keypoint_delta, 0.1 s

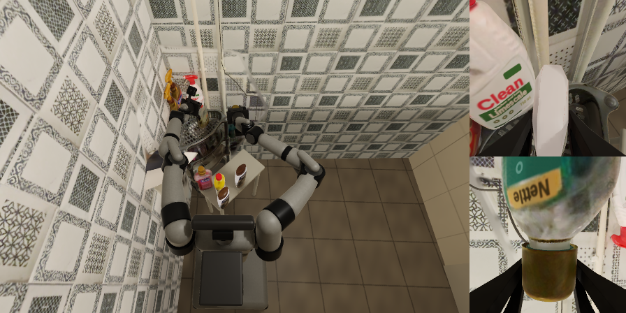R 0 952 780, -14 36 92, -99 1 -15, 40. L -202 1028 872, 37 55 75, 90 -1 -43, 30. Camera 1229, 0 88 47, 100 0 0

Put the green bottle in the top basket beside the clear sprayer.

R491489508452502493530502504 L500500500473501513527500487
